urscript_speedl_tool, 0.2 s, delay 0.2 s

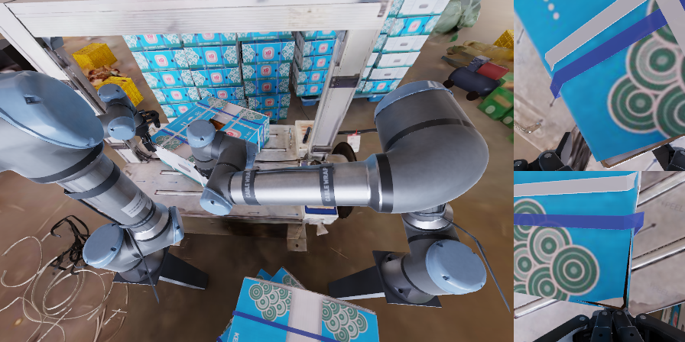R -211 616 416, -17 97 16, 86 22 -45, 0. L -542 623 643, -9 98 17, 48 19 -86, 88. Camera 757, -3 80 60, 100 4 0

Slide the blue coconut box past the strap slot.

speedl(in_tool([0.034, -0.013, -0.001, -0.04, -0.03, -0.01]), a=5) # right
rq_move(255) # right
speedl(in_tool([0.019, -0.027, -0.003, 0.00, 0.00, 0.00]), a=5) # left
rq_move(0) # left
